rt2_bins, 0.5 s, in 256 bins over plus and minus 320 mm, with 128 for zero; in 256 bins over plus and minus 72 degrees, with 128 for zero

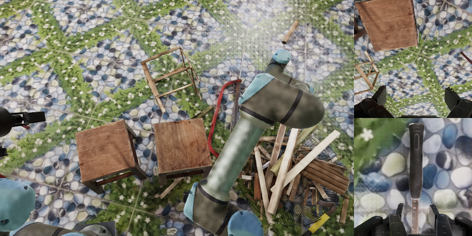R 674 -621 47, -1 1 -100, 36 93 1, 43. L 370 331 600, 46 -1 -89, 0 100 -1, 88. Camera 62 -62 1187, 40 -5 -91, -12 -99 0

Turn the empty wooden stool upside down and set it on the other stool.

0 97 178 146 176 145 111 129 128 128 128 128 128 128 0
